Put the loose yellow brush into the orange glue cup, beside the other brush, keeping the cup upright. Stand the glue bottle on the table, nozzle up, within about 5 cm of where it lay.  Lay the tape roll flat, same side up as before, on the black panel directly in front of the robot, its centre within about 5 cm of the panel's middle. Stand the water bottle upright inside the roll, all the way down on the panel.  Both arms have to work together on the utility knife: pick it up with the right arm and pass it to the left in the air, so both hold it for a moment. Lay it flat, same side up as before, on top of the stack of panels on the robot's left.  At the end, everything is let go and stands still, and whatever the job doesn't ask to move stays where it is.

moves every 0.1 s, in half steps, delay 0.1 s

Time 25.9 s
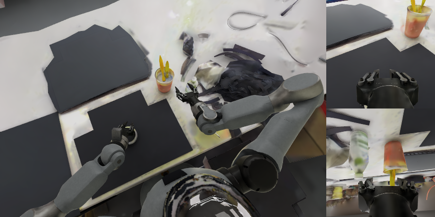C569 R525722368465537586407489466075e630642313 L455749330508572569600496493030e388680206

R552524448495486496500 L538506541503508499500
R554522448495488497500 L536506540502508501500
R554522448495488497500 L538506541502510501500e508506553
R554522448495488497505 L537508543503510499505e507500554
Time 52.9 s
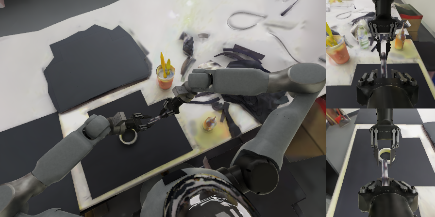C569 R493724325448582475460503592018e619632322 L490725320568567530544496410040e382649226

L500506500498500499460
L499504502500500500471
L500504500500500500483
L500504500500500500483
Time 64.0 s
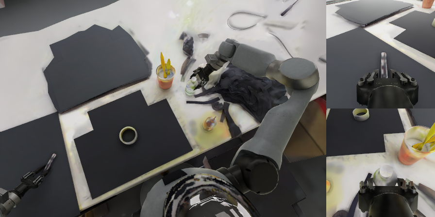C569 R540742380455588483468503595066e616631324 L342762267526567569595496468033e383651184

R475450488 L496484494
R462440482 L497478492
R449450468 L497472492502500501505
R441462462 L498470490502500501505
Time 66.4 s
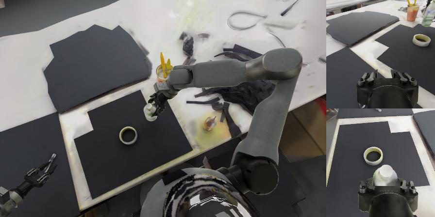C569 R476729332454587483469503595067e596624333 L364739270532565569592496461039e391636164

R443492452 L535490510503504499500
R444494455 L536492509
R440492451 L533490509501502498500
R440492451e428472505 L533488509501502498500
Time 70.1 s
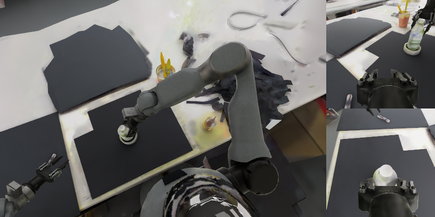C569 R446737308454587482468502595067e557618336 L380733275536562569590496457039e394633160

R504520502
R504518502
R504516502
R505518503e504520506
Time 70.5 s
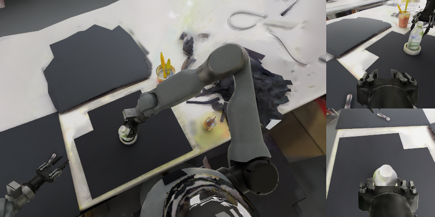C569 R446740309454587482468502595067e556620336 L380733275536562569590496457039e394633160

R504518502e504522506
R504514500
R502508501
R502504501
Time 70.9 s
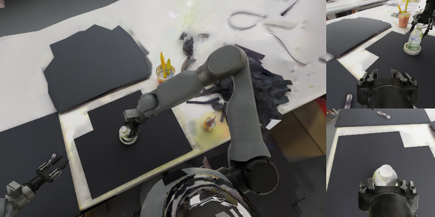C569 R446742309454587482468502595067e556622337 L380733275536562569590496457039e394633160

R502504501
R502504501
R502504501
R502504501
R502504501
R502504501
R502504501
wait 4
R502502501501500498518
R502502501501500498518
R504502502501500498516
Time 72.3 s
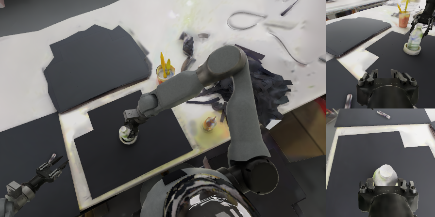C569 R446742309455588483468502595078e556622337 L380733275536562569590496457039e394633160

R503500499500500500506
hold
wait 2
R508488502
R515476505
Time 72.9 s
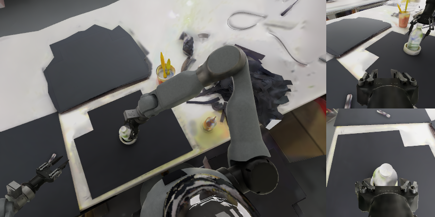C569 R447742309455588483468502595083e558621337 L380733275536562569590496457039e394633160

R528462511500500500507
R539454512498500499507
R541450516500500500510
R541448516500500500506
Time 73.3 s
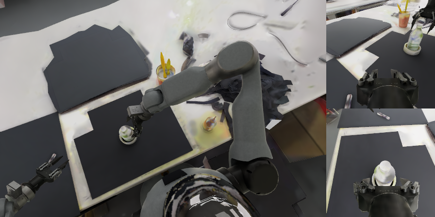C569 R453733312455587483468502595090e565615336 L380733275536562569590496457039e394633160

R542448514500500500509
R541450516500500500506e546450478
R535460510500500500506e533454478
R526468510
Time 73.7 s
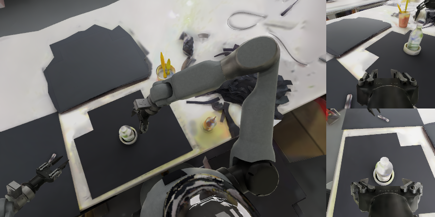C569 R461724315455587483468502595099e574608333 L380733275536562569590496457039e394633160

R514484503
R504494500
hold
hold
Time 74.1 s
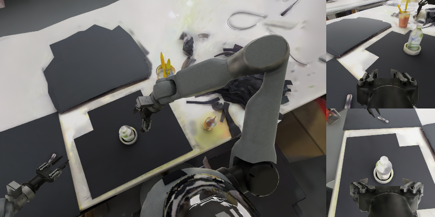C569 R463722315454587482468502595100e577605331 L380733275536562569590496457039e394633160

hold
hold
hold
hold
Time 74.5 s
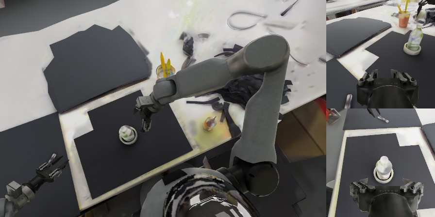C569 R463722315455587483468502595100e577605331 L380733275536562569590496457039e394633160

hold
hold
hold
hold
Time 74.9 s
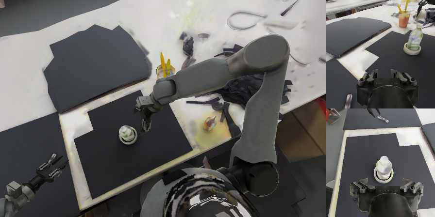C569 R463722315455587482468503595100e577605331 L380733275536562569590496457039e394633160

hold
hold
hold
hold
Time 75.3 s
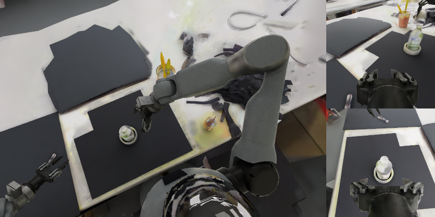C569 R463722315455587482468503595100e577605331 L380733275536562569590496457039e394633160

done
